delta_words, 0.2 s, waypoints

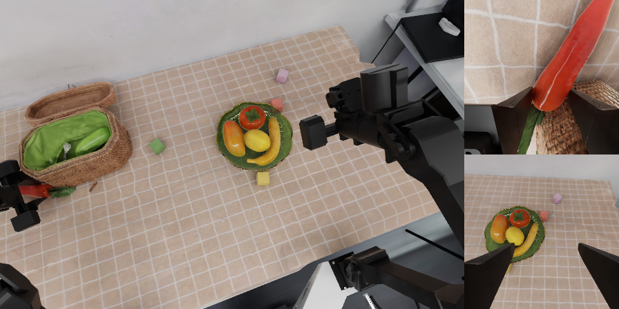R 214 501 296, -22 76 61, 94 -1 35, 85. L -563 726 177, 13 92 36, -41 -28 87, 41. Camera 756, 0 93 38, 100 0 0

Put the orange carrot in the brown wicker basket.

R right 0 tipaway 0 open 1 L right 0 tipaway 0 close 41
